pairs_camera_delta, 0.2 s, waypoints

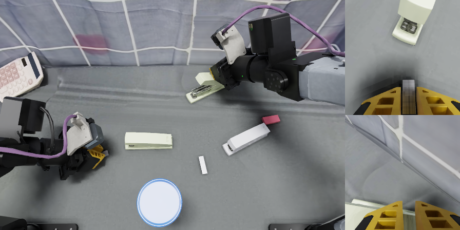R 117 -125 582, -45 -22 86, 77 -57 26, 8. L -180 94 545, 66 15 73, 40 76 -51, 11. Camera 554, 0 -41 -91

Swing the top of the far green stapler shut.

R: position x=-7 y=+8 z=+15 rotation rx=-3.9 ry=+3.6 rz=+0.6 grip=-1 | L: position x=+4 y=-23 z=+5 rotation rx=+9.9 ry=+2.0 rz=+0.2 grip=-6
